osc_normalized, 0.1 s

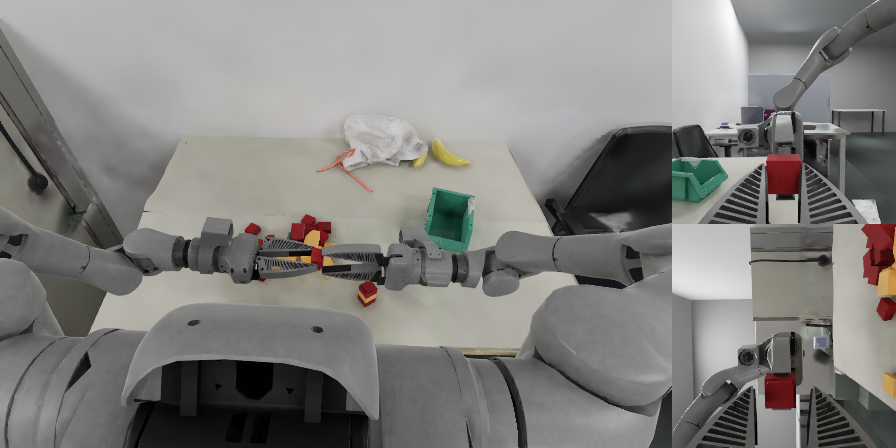R 380 -25 199, 1 100 -1, -2 -1 -100, 51. L 381 12 201, -1 -100 2, -100 1 0, 30. Camera -86 -37 821, 67 0 -74, 4 -100 3

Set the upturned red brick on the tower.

[-0.008, 0.009, -0.009, 0.000, 0.008, -0.001, 0.14, 0.000, 0.000, 0.000, 0.000, 0.000, 0.000, 1.00]
